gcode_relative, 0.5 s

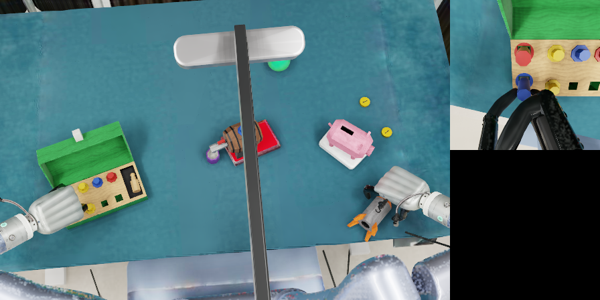R 250 -377 32, -23 25 -94, 74 67 0, 66, tips -14 84 132, -24 138 147, -25 78 85, -39 80 71, -56 81 63. L 305 366 62, 0 0 -100, 29 -96 0, 17, tips 29 95 117, 53 114 138, 40 78 77, 54 79 64, 69 81 54. Camera -60 29 1331, 35 -3 -94, -9 -100 0

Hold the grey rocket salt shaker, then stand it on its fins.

T1 G91 G1 X-1.5 Y0.4 Z-4.2 A0.0 B0.2 C0.3 S0.0
T1 M100 (thumb) 1.9 6.4 -7.5
T1 M100 (index) -0.2 -12.2 -0.9
T2 G91 G1 X0.0 Y0.0 Z0.0 A0.0 B0.0 C0.0 S0.0
